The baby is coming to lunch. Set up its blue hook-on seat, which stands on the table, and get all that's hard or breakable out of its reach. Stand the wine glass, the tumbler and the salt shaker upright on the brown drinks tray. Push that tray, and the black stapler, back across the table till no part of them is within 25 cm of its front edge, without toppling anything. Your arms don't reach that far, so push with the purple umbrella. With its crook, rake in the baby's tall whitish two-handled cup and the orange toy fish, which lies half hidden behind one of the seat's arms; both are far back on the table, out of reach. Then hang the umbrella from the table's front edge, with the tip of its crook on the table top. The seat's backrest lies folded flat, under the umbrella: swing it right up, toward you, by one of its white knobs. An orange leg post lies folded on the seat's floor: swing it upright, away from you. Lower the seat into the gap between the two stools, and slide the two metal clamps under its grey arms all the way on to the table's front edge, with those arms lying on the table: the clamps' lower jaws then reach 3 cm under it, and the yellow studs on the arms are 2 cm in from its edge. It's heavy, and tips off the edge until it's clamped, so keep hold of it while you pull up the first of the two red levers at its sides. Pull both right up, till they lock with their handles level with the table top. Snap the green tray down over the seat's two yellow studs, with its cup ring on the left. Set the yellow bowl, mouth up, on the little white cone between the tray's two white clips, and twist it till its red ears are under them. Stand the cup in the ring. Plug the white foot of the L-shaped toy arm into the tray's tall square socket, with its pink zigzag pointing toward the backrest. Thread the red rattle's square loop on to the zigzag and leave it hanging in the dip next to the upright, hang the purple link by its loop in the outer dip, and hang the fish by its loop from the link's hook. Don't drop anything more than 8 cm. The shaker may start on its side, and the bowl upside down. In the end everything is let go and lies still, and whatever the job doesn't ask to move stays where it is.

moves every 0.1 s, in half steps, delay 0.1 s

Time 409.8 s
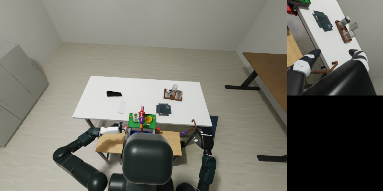C552 R603736345468537587548427549052e594769245 L462738361565525572575463445049e375725295

L443490486480478473500
L443486488482478473500e488526433
L445486488484478471500e493536430
L445488490484476469500
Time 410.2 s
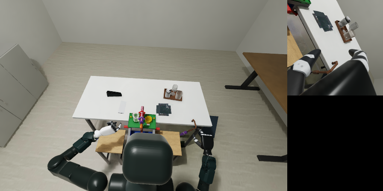C552 R603736345468537587548427549052e594769245 L451733360558522578573443462049e372729283

L447492487486478469500
L449488487488480469500
L449490489488480467500e514546437
L451490489488480467500e522558436
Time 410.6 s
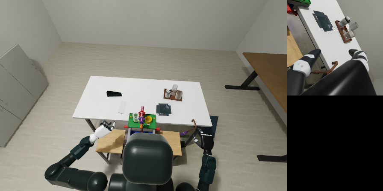C552 R603736345468537587548427549052e594769245 L441729359551517585562425478049e372733273

L449490489490480463500
L449492489492482464500
L449490489492482464500
L449488489492484464500e537556449
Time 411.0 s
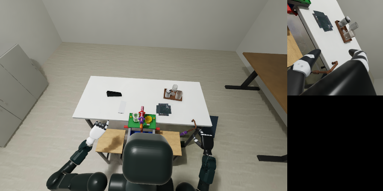C552 R603736345468537587548427549052e594769245 L432725358543511589543410490049e375741263

L447488489494484464500e547566449
L441486490496482462500
L439486490496484462500
L437486490498484462500e542544467
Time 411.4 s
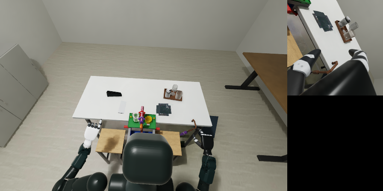C552 R603736345468537587548427549052e594769245 L422722356536505593520402497049e382750255

L431484488498484464500e548548469
L427484487498486462500
L453490491499490478500
L459492493499492484500e531528490
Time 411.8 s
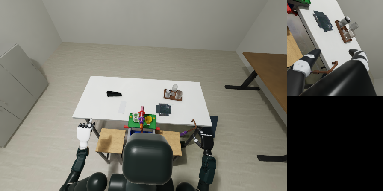C552 R603736345468537587548427549052e594769245 L409718355528499596495400500049e388757251

L453492491499494480500e538532492
L447490491499490480500
L456492495499492484500
L476498496499496492500e522518501
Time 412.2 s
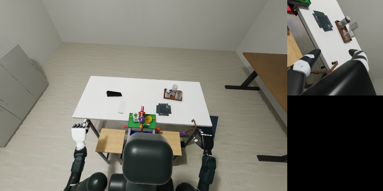C552 R603736345468537587548427549052e594769245 L401715354524496597483401501049e392761250

L480502497498496494500e524520500
L476502498497496492500
L476498498500496494500
L480498497498496496500
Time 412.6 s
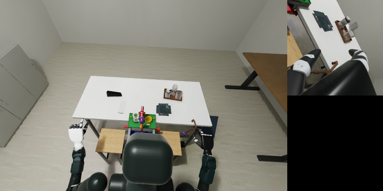C552 R603736345468537587548427549052e594769245 L397715353522496597478402501049e395763249

L482502499e512510503
L482500499498498496500e514512505
L480500499500496494500
L484500501
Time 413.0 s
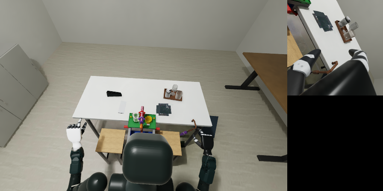C552 R603736345468537587548427549052e594769245 L394714353521497598476403502049e396763250

L490502501
L492504501
L494504500
L496504500
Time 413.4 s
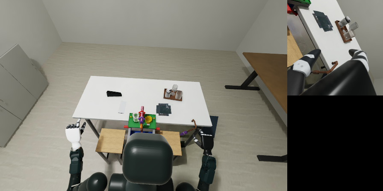C552 R603736345468537587548427549052e594769245 L393714353520497598475403502049e396764250

L496504500
L496504500
L496504500
hold
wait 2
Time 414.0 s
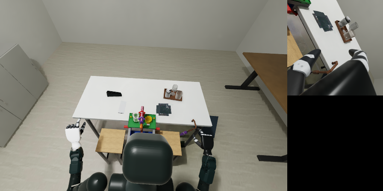C552 R603736345468537587548427549052e594769245 L393714353520497598475403503049e396764250

hold
hold
hold
hold
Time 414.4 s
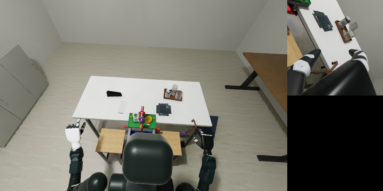C552 R603736345468537587548427549052e594769245 L393714353520497598475403503049e396764250

hold
hold
hold
hold
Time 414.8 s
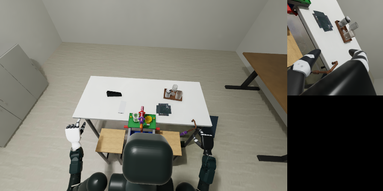C552 R603736345468537587548427549052e594769245 L393714353520497598475403503049e396764250

hold
hold
hold
hold
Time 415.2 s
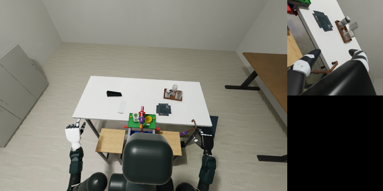C552 R603736345468537587548427549052e594769245 L393714353520497598475403502049e396764250

done
